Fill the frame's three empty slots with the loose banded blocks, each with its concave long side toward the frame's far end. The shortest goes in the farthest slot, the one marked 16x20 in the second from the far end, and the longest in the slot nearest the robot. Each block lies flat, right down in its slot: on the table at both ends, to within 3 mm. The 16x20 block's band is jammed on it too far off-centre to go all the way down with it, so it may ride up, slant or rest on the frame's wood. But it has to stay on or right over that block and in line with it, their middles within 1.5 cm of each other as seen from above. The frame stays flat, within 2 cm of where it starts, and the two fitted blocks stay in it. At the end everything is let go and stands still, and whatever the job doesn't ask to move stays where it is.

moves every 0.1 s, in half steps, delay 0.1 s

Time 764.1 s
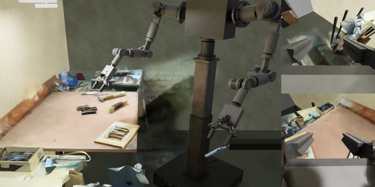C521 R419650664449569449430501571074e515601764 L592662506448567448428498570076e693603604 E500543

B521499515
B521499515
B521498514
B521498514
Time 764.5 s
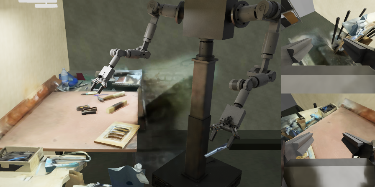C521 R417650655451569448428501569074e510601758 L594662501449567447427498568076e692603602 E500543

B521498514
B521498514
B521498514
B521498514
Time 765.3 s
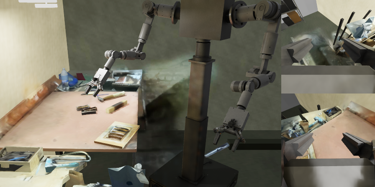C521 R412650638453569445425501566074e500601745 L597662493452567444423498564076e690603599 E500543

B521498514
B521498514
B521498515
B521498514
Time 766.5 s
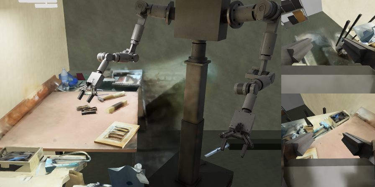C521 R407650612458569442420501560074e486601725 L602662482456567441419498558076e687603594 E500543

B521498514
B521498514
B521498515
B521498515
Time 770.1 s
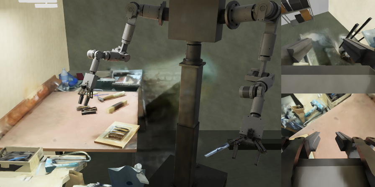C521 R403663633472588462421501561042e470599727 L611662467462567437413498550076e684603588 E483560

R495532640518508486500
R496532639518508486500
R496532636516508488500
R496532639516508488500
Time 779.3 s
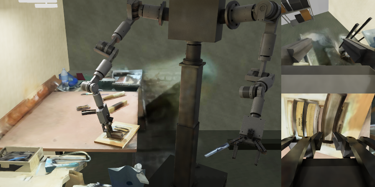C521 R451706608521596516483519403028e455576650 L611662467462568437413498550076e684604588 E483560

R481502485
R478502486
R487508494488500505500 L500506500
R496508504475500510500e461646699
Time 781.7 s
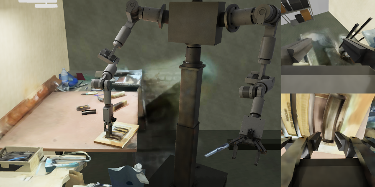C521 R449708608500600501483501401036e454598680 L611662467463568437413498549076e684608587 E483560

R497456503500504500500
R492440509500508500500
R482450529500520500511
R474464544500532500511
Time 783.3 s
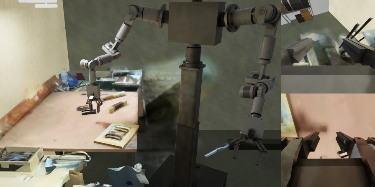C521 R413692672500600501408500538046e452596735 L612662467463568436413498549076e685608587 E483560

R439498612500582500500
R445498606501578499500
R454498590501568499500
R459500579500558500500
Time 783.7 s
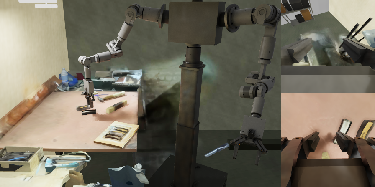C521 R400691694500600501446500584046e455594744 L612662467463568436413498549076e685608587 E483560

R469508561500544500500
R476514548500534500500
R484530526500520500500
R492542512500510500500
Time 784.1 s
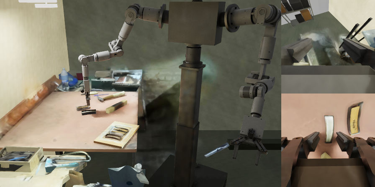C521 R394694706500600501474499596046e456594746 L611662467463568436413498549076e685608587 E483560

R499536504
R500526500
R499512499
R499504499
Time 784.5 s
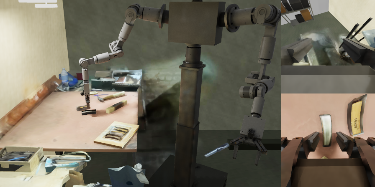C521 R394700708501600501477499597046e457595744 L611662467463568436413498549076e685608587 E483560

hold
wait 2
R503512500499496501500
R503524500
R503542500500496500500
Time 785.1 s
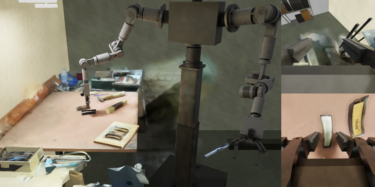C521 R394702707500600500476500597046e457595744 L611662467463568436413498549076e685608587 E483560

R503552500500494500500
R503540497
R500526497
R500512497500500500495
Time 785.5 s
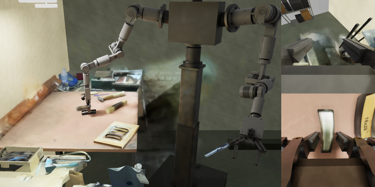C521 R394710708500600500473500596046e457596741 L611662467463568436413498549076e685608587 E483560

R500504500500500500495
R500502500500500500495
R500502500500500500489
R500500500500500500489
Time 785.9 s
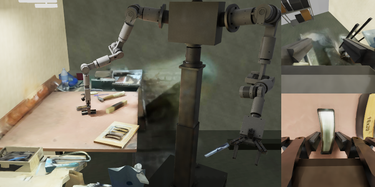C521 R394711708500600500473500596040e457596741 L611662467463568436413498549076e685608587 E483560

R500500500500500500489
R499500499500500500489
R500502500500500500489
R500500500500500500489
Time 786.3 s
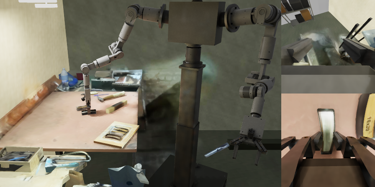C521 R394711708500600500473500596029e457596741 L611662467463568436413498549076e685608587 E483560

R500500500500500500495
R500502500500500500495
R500502500500500500495
R499500499500500500505
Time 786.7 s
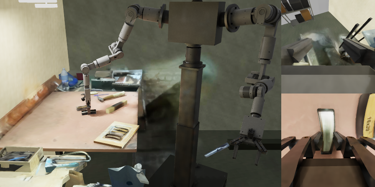C521 R394711707500600500473500596028e457596741 L611662467463568436413498549076e685608587 E483560

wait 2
R500488500
R500476500
R500448500
R501424501
R507428495500502500500
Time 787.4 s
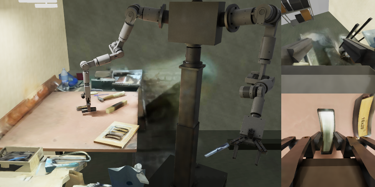C521 R395703707500600500473500596028e458596743 L611662467463568436413498549076e685608587 E483560

R516438488500504500500
R534460468500508500500
R550480456500512500500
R573496434500518500500
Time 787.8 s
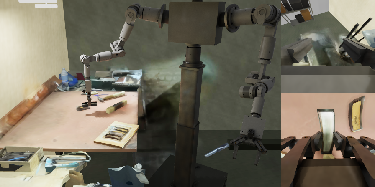C521 R399692703500600500478500598029e461595746 L611662467463568436413498549076e685608587 E483560

R586504419500522500500
R598508408499524499500
R600508407500524500500
R602508404500524500500
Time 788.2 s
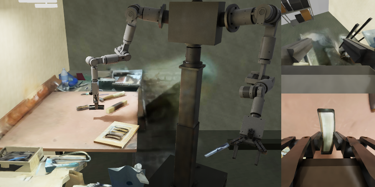C521 R417692686500600500496500600029e473602737 L611662467463568436413498549076e684608587 E483560

R602506404499524499500
R601506405499524499500
R601506405500524500500
R599506404500524500500
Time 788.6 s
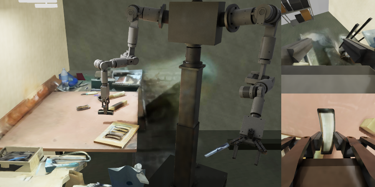C521 R438694667500600500515500599029e488606723 L611662467463568436413498549076e684608587 E483560

R598506405500524500500
R589506416500518500500e541500451
R582504423499512499500e524500465
R563504441
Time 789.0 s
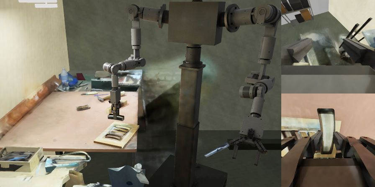C521 R458695648500600500531500595029e500607710 L611662467463568436413498549076e684608587 E483560

R551502452
R534502468
R522502479e479504500
R509502490e474506509
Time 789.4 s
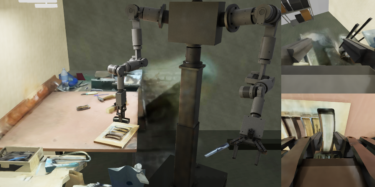C521 R468695639500600500532500595029e504607705 L611662467463568436413498549076e684608587 E483560

hold
hold
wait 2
R496512502493504510500
R496526502487506521500
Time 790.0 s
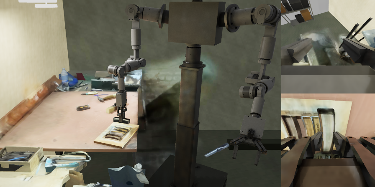C521 R467696638498600499533502594029e501607708 L611662467463568436413498549076e684608587 E483560

R500530506486502522500
R499526504485500519500e501498568
R497522503488502516500e483500560
R493520505491500516500
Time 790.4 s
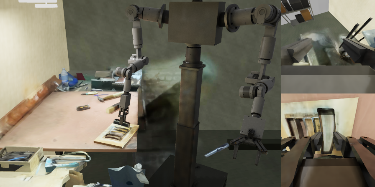C521 R467701639484598489534516593029e506606719 L611662467463568436413498549076e685608587 E483560

R497522503495498509500
R500526503e478504513
R509516505e475504513
R515506508
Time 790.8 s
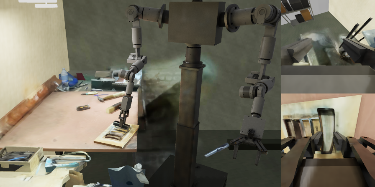C521 R467705639479597485533521592029e504606724 L611662467463568436413498549076e685608587 E483560

R519504509
R520504510
R513504504512500495500e470510473
R504504496525500490500e451518429
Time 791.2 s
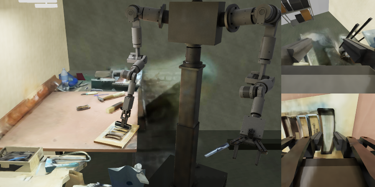C521 R471706641480597487533519593029e503606724 L611662467463568436413498549076e685608587 E483560

R492502488526500489500
R495502488523500489500
R498504490509500487500
R497506492498500485500
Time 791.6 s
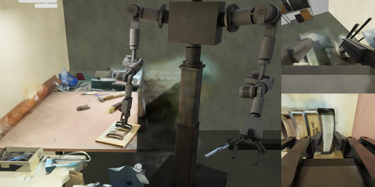C521 R471707640488599504533500594029e496608711 L611662467463568436413498549076e684608587 E483560

R496508499495500485500e465502509
R494506500495500488500e467502510
R493504499497500492500
R496504499
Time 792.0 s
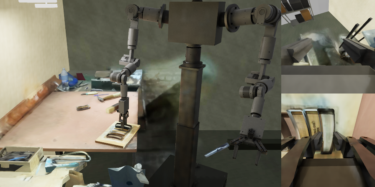C521 R470708640498600501533500594029e490608711 L611662467463568436413498549076e685608587 E483560

R499502499500500497514
R499502499499500499510
R499500499500500500507
hold
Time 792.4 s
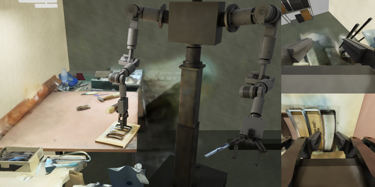C521 R470709640500600501533500594037e489608711 L611662467463568436413498549076e685608587 E483560

hold
hold
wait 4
R500488500
R500474500
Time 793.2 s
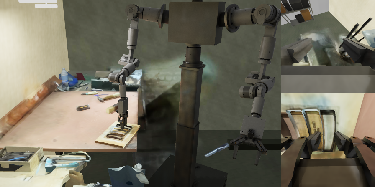C521 R470708640500600501533499594037e489608711 L611662467463568436413498549076e685608587 E483560

R495454503
R489438509
R473448527500494500517
R460466542500488500517
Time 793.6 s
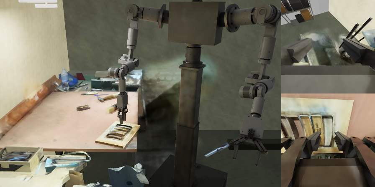C521 R468698641500600501532500595039e487608713 L611662467463568436413498549076e685608587 E483560

R434484564500482500513
R417494581500478500500
R403498596500478500500
R399498597500476500500
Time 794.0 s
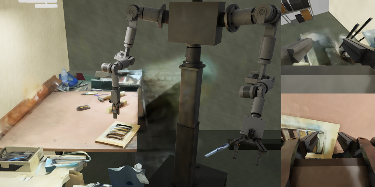C521 R454695655500600501518499598052e478606726 L612662467463568436413498549076e685608587 E483560

R396498600501474501500e445468579
R399498600501476501500e450464576
R400498599500476500500
R399496600500474500500
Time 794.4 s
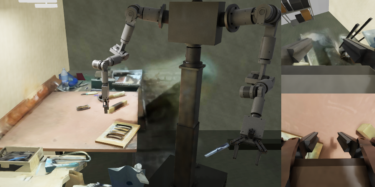C521 R434694675500600500498500600052e465599742 L612662467463568436413498549076e685608587 E483560

R399496600500476500500
R399498600500476500500
R398496599501476501500
R398496599501476501500
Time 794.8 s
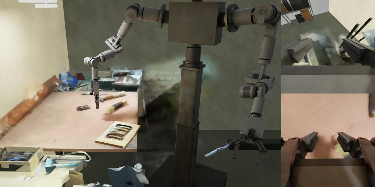C521 R413693695500600500478500597052e454588755 L612662467463568436413498549076e685608587 E483560

R399496597500476500500e462458530
R400496599500476500500e463462520
R411496587500480500500
R419496578500482500500
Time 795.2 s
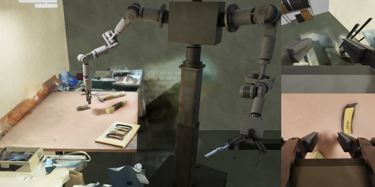C521 R392693716501600500459500591052e445579761 L612662467463568436413498549076e685608587 E483560

R435504560500486500500
R450510547500490500500
R472528526
R488544511
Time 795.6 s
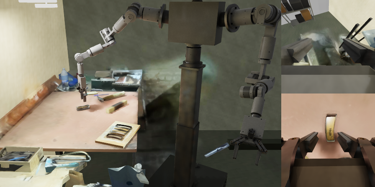C521 R380694728501600501450500587052e440575761 L612662467463568436413498549076e685608587 E483560

R494536500
R499526499
R501514499
R501504499
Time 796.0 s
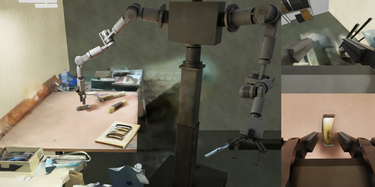C521 R378700729500600500450500587052e439578757 L611662467463568436413498549076e685608587 E483560

hold
hold
R501512501500498500500
R501524501
R504540498
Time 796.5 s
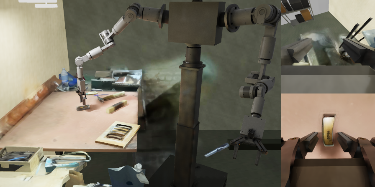C521 R378702729500600500450500586052e439579756 L611662467463568436413498549076e685608587 E483560

R503550497
R503538497
R498524496
R499512499500500500495
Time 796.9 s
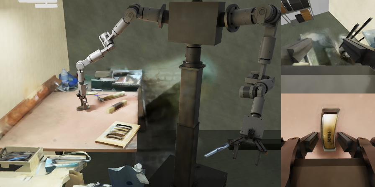C521 R379710729501600500450500586052e439582751 L611662467463568436413498549076e685608587 E483560

R500504497501500501495
R500500500501500501495
R500500500500498500489
R500500500500500500489
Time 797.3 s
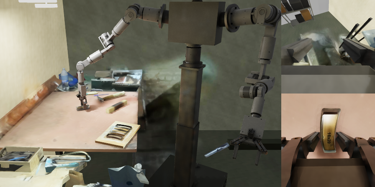C521 R379711729500600501449499586047e439582750 L611662467463568436413498549076e685608587 E483560

R499500499500500500489
R500500500500500500489
R500500500500500500489
R500502500500500500489
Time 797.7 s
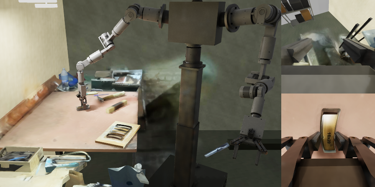C521 R379711729500600501449499586035e439582750 L611662467463568436413498549076e685608587 E483560

R501502499500500500495
R500500500500500500495
R500500500500500500495
R500500500500500500505
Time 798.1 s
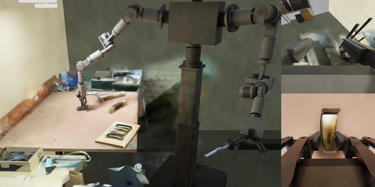C521 R379711729500600501449499586034e439582750 L611662467463568436413498549076e685608587 E483560

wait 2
R500488500
R500476500
R500448500
R500424500
R505426497500494500500
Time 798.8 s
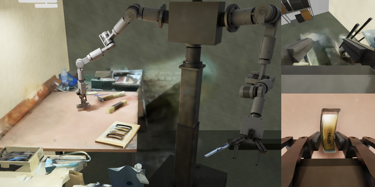C521 R379703728500600501449499586034e439579755 L611662467463568436413498549076e685608587 E483560

R515436489499490499500
R531458471499480499500
R544476454497470500500
R564492431496456499500
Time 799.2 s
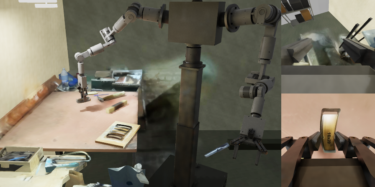C521 R383691723500600500440500580035e440574762 L611662467463568436413498549076e685608587 E483560

R579500418494448497500
R590502406494442497500
R591500402494440497500
R591500399496440496500
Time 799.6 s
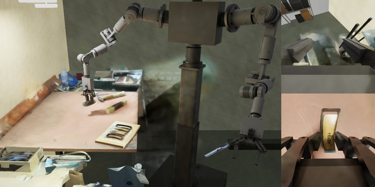C521 R400691706503600496414504551035e443576762 L611662467463568436413498549076e685608587 E483560

R592500397494440495500
R592500397495438493500
R591500399497440495500e495540439
R591498396497440495500e496544427
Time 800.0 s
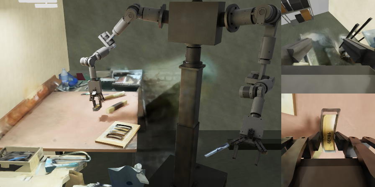C521 R420691685509599496401510507034e441582754 L611662467463568436413498549076e684608587 E483560

R593500396497438495500
R591500396498438493500
R591498396498440493500
R592498394498440493500
